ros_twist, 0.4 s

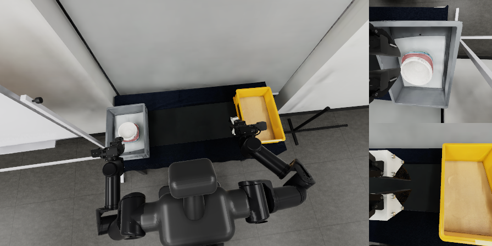R 481 -330 192, 47 1 -88, -88 -3 -47, 26. L 432 400 212, 48 -1 -88, 88 4 48, 26. Camera 45 17 1477, 35 -2 -94, -11 -99 -2

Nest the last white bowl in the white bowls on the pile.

finished: true
